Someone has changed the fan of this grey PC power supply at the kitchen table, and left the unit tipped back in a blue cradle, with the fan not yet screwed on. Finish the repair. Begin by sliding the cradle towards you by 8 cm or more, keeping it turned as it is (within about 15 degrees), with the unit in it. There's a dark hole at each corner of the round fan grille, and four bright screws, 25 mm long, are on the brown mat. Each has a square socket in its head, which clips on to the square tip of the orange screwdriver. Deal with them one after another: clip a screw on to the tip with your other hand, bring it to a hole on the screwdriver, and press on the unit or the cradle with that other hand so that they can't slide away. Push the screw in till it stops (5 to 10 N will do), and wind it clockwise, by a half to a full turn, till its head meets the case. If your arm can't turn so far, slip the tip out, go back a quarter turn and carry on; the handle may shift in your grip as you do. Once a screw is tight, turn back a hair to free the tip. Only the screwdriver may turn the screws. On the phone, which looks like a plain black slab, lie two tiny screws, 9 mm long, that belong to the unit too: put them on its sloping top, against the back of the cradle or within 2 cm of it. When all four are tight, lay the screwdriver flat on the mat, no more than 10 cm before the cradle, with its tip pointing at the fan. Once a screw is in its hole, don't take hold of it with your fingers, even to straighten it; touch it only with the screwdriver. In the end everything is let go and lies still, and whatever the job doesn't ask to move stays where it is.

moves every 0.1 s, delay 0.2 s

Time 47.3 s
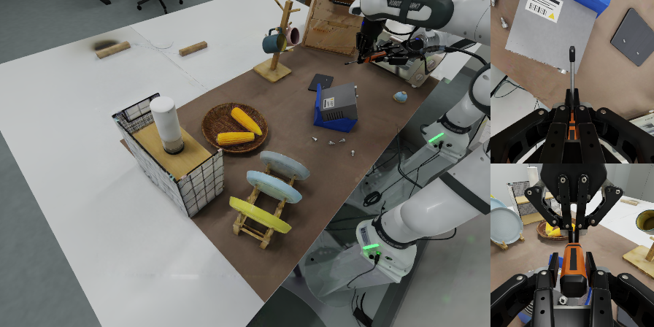C556 R640617458404519481481501598037e796551438 L628623456521598504482500598005e643556336

hold
hold
hold
hold
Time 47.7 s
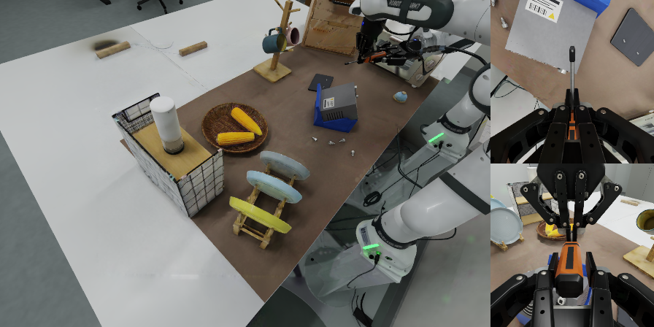C556 R639618458404518481481501598037e795551438 L628623456521598504482500598005e643556336

R501499500501500500464
R501499500501500499464
R501499500501500499466
R501499500500500499475
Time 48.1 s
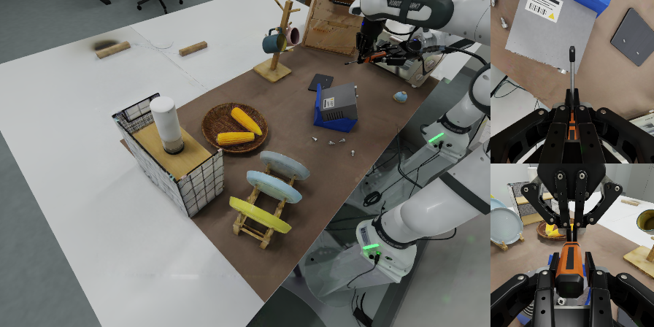C556 R639618458404518481481501598025e795551438 L628623456521598504482500598005e643556336

R501499500500500499475
R501499500500500499475
hold
hold
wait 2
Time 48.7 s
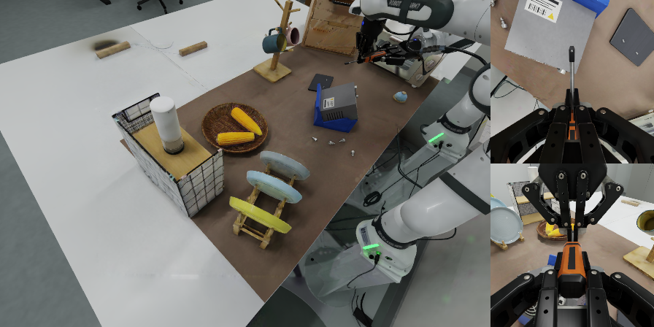C556 R639618458404519481480500598025e795551438 L628623456521598504482500598005e643556336

hold
hold
hold
hold
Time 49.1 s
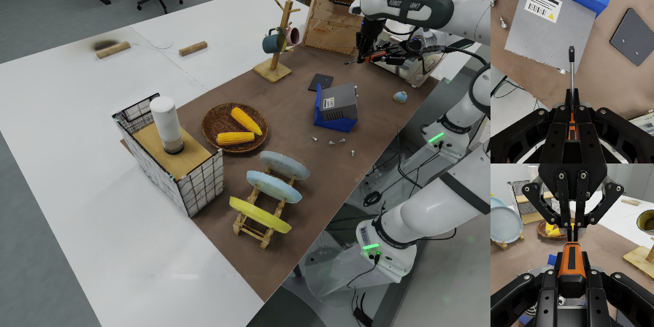C556 R639618458404519481480500598025e795551438 L628623456521598504482500598005e643556336

hold
hold
hold
hold
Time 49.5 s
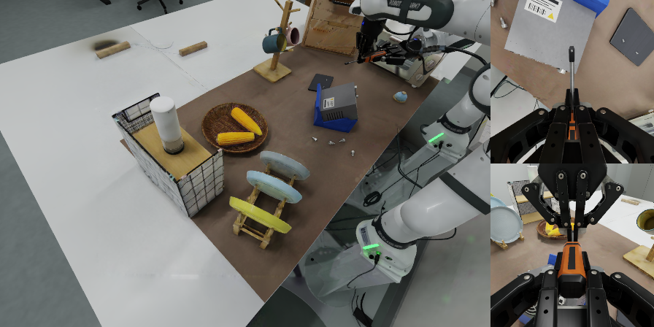C556 R639618458404519481481501598025e795551437 L628623456521598504482500598005e643556336

hold
L500501499500500500525
L500501499500500500525
L500501499500500500524
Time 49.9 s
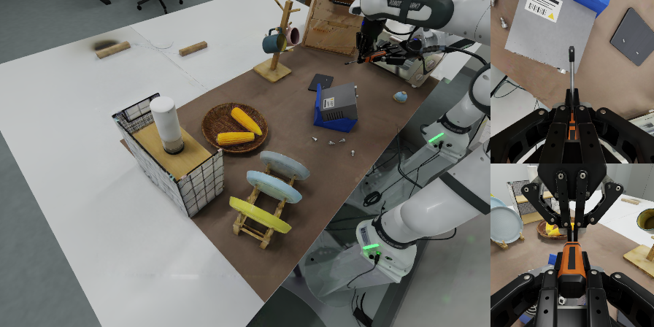C556 R639618458404520481481501598025e795551437 L628623456521598504482500598011e643556336

L500501499500500500513
hold
hold
hold
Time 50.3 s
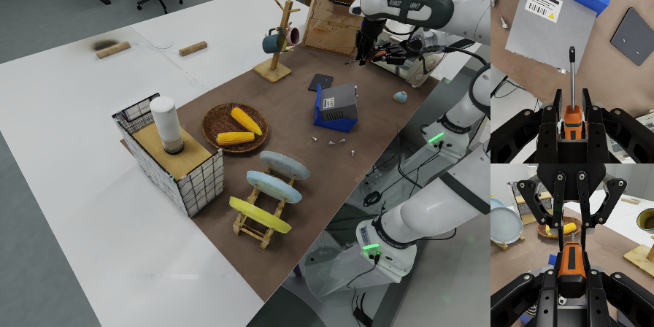C556 R639618458404519481481501598025e795551437 L628623456521598504483500598030e643556336

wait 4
L497485498
L494471497
L497471482
L500476469
L503485467
R502504501500496505490 L503503463501499501500
